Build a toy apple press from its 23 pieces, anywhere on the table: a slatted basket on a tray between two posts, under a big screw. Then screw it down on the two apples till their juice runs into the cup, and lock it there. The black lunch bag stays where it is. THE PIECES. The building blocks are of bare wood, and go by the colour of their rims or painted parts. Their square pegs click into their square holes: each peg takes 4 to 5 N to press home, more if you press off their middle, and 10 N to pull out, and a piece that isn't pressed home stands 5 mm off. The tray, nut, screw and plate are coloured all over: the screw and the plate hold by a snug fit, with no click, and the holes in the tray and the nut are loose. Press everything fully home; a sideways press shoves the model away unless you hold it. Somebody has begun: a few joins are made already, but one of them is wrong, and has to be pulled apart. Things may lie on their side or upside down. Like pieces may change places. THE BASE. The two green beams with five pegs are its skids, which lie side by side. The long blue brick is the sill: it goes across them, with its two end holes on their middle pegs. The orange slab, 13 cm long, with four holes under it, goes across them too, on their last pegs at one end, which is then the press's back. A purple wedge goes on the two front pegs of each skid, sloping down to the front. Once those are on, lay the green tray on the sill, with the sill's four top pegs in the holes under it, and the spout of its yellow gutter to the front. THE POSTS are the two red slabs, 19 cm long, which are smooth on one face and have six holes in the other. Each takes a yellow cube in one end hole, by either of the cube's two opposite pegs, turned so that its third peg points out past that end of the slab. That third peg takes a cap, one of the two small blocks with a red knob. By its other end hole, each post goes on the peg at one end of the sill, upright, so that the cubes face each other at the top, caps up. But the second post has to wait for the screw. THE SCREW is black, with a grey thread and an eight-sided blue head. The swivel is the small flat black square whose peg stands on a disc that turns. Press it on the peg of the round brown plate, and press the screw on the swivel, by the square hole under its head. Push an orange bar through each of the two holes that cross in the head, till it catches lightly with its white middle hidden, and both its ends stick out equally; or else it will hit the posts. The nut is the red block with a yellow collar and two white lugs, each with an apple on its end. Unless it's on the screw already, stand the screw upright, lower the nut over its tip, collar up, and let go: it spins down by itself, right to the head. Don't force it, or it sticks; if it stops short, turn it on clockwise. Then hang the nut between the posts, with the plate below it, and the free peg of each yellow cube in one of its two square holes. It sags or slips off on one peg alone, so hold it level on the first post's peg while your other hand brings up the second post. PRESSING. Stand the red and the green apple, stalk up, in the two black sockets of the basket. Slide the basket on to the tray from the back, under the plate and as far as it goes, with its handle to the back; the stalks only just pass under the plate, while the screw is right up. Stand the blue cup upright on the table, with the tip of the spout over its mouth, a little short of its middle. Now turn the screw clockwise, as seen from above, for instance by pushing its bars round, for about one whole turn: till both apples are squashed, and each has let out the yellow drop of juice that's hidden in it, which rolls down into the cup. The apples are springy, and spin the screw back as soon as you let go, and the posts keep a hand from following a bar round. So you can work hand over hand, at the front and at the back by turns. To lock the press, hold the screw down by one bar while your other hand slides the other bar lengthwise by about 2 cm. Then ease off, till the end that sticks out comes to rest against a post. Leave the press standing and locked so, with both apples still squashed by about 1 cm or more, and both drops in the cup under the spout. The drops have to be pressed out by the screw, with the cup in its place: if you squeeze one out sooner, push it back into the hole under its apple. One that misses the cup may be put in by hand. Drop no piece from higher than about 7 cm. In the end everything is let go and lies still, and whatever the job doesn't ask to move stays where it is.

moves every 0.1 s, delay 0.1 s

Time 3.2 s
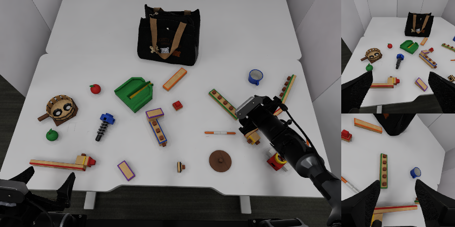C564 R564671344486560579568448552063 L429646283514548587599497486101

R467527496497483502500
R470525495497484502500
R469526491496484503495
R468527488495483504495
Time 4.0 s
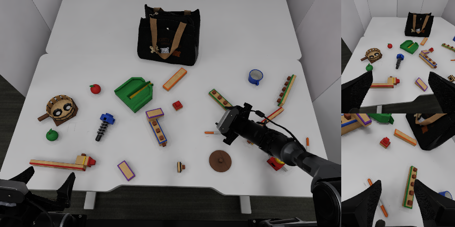C564 R545686340457564564547456576059 L429646283514548587599497486101

R472522477493485506500
R472522474492484507500
R475520475493486507500
R475519471492485507500
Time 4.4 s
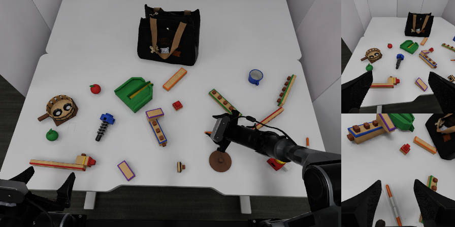C564 R536693333443565551536464586059 L429646283514548587599497486101

R475519468491485508500
R479515471492487507500
R479514467491486508500
R478514464489485509500
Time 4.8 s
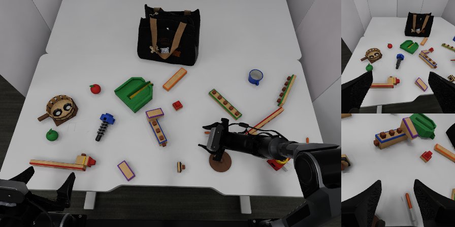C564 R529699325432563536524473593059 L429646283514548587599497486101

R482512468490488508500
R483510466490488508500
R485508467490489508500
R486506467490489508500
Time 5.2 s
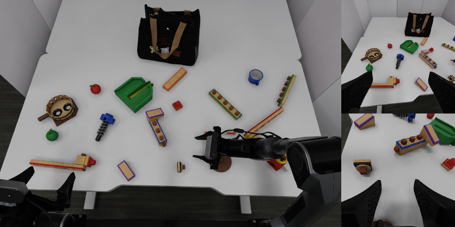C564 R523702316423560520513483598059 L429646283514548587599497486101

R490504475492492506500
R492503478493493505500
R494502480493494505500
R494502480493495505500
